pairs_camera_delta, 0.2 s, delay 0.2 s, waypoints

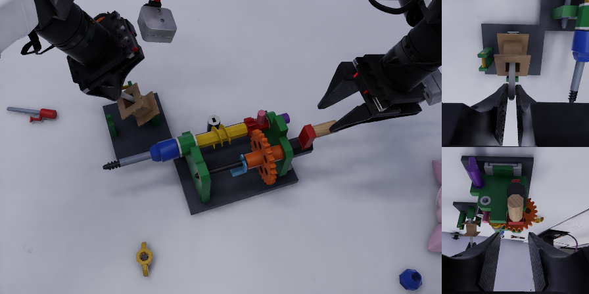R 165 -48 647, -38 49 79, 32 87 -38, 34. L -161 -90 686, 41 30 86, 35 82 -45, 8. Camera 706, 5 -47 -88

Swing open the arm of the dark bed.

R: position x=+0 y=+0 z=+0 rotation rx=-0.5 ry=+0.4 rz=-0.2 grip=+1 | L: position x=+34 y=-17 z=-7 rotation rx=+2.3 ry=+1.3 rz=+0.6 grip=-8
